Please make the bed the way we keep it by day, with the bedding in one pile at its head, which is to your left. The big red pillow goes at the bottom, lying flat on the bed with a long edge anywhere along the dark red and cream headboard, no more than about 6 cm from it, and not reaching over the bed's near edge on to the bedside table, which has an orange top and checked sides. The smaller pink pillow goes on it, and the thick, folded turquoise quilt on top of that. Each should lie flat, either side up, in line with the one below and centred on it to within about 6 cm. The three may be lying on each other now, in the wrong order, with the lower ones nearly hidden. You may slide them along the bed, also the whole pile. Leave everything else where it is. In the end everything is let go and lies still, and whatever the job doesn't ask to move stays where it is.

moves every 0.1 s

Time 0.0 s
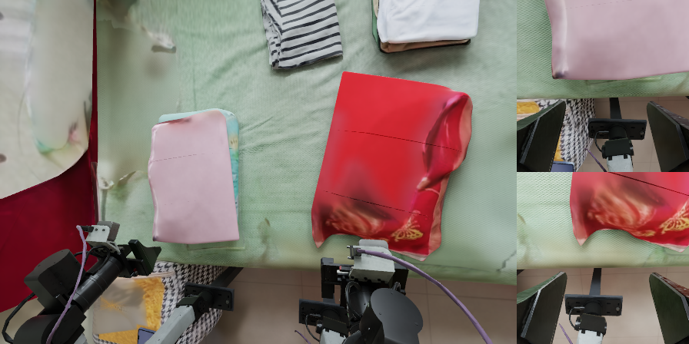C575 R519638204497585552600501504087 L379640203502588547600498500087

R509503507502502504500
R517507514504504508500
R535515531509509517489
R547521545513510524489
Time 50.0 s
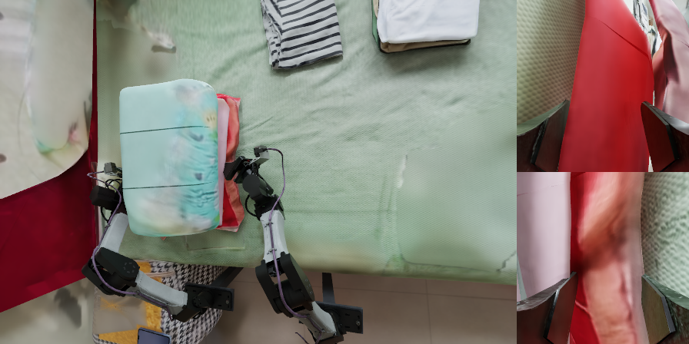C575 R417702266432522570537593506063 L336701268539519590537407503074

R432361455535477529500 L551460496508528491500
R432361455535477529500 L551460496508528491500
R432361455535477529500 L551460496508528492500
R442386466529482525508 L542467497506523492514
R451411476524488520500 L533475499505519493500
R466444485516495514514 L521485500502513494500
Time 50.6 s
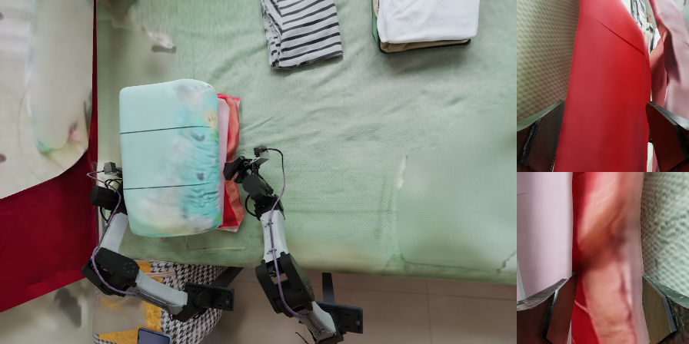C575 R417703266432523570537593506067 L336700267541518590537407502085

R481476493509501507500 L508497501500506495495
R494488495506503504500 L495500502499502496500
R508495497504505502493 L482504502498497496500
R523493498504505503494 L467500502498493496500
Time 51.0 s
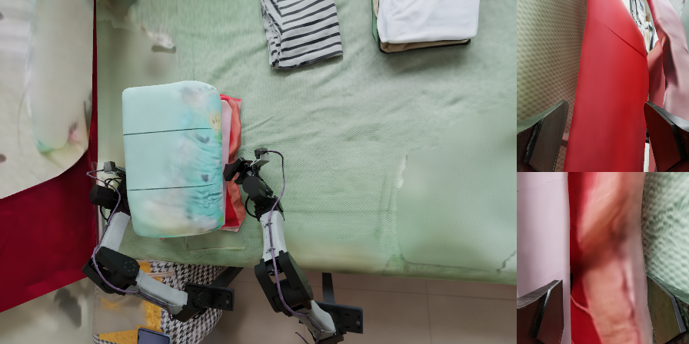C575 R418706265434524571538592504073 L336700268541517590537407501081

R537489500504505503495 L455499500497489496500
R548481501504503503500 L454480495498488497500
R557474504504503502500 L457462491498488498500
R559455503506503502508 L471437489500490500500
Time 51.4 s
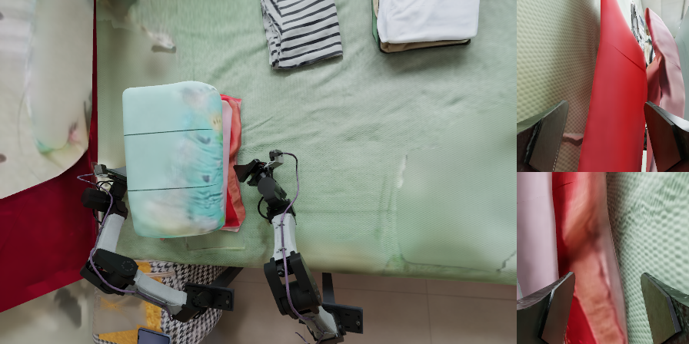C575 R432707264436526572538592500070 L326699267534518592536407505081

R556438499507501502509 L481409490502492503500
R553426495508500502513 L486383490506494507500
R552422493508500502508 L487373488507494508500
R557435489507503500507 L487379485507494508500
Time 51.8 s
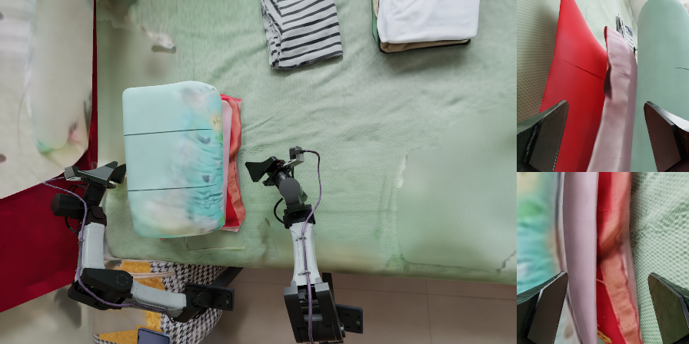C575 R450688265437521575536593504085 L323670266530514594542409500081

R562450485506505498500 L489391482504493506500
R569463483506510495500 L504410484502493510500
R573469483508514493500 L520421487502493515500
R576469483510516492500 L545436491503494526500
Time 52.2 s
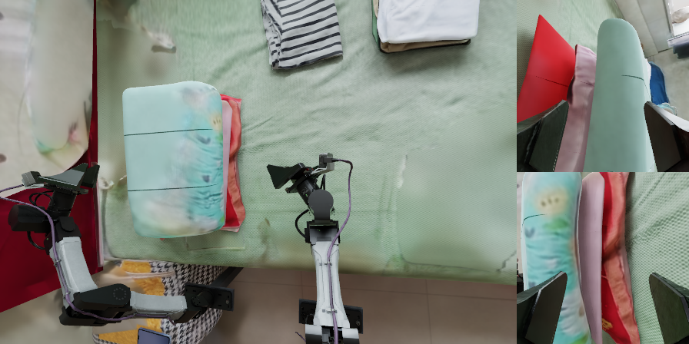C575 R472677261446521582541591504087 L323645263524512596553415497081

R577468484512518492500 L564444496504494535500
R579467486512519491500 L582457501504495541500
R579467486513519491500 L583464504504494545500
R577468487513519490500 L574470503505491547500
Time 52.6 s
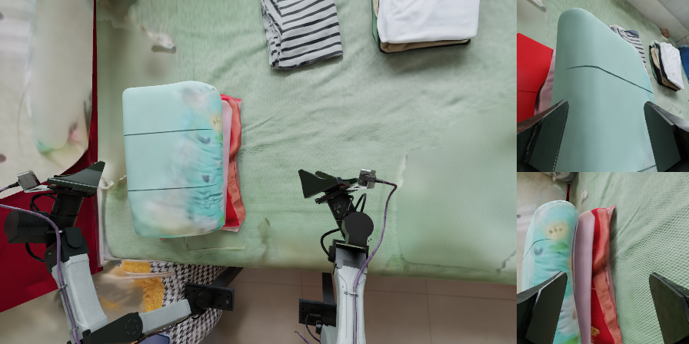C575 R497669257464517592548588503087 L353632264522513597580441489081

R575470486512519490500 L566472502505488549500
R557475488510515492500 L563480498503487549500
R541479489508512494500 L562485494502487550500
R521486492506507496500 L559494488499486550500
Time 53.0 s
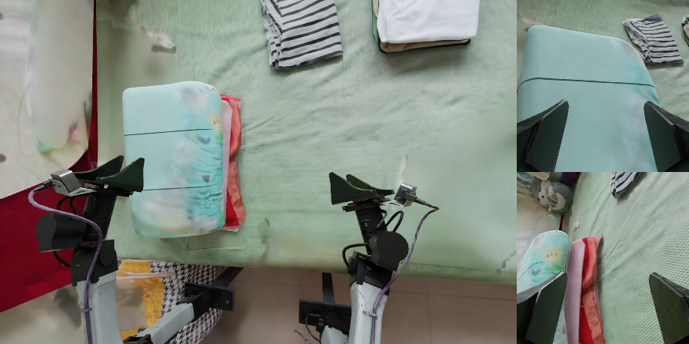C575 R515664254477512597554584502087 L382626266516515598598485486081

R510490493505505497500 L556499485498485550500
R506491494504504497500 L554506481496484550494
R506490494505504498500 L552512478494483550494
R506489495505504498500 L550514476494482550487
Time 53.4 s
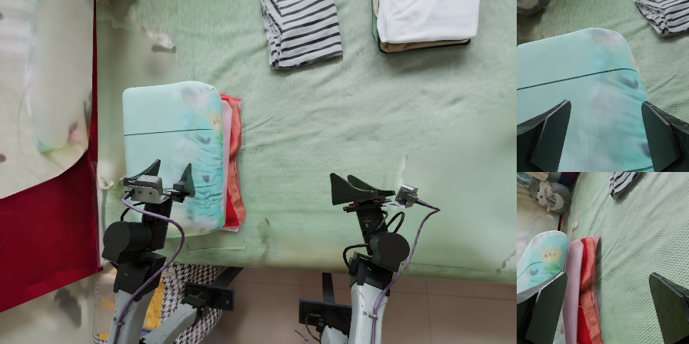C575 R515664254478513597555584501087 L411630261506522597594532487074

R506489495505504498500 L548514477494481551490
R506488497505504498500 L545522481493480550488
R505489499505503498500 L544528486492480549494
R504492501504502499500 L531527491495480541494
